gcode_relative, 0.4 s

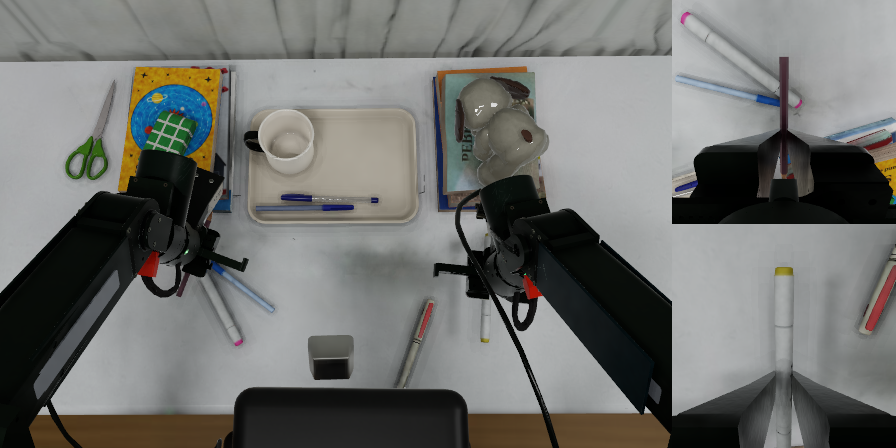R 282 -187 53, -1 0 -100, 8 100 0, 12. L 319 214 76, 13 0 -99, 33 94 4, 6. Camera 156 9 843, 26 2 -97, 2 -100 -1

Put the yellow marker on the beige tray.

T1 G91 G1 X0.0 Y0.0 Z0.0 A0.0 B0.0 C0.0 S0.0
T2 G91 G1 X49.5 Y-60.6 Z-8.8 A10.7 B-6.8 C-30.9 S0.0
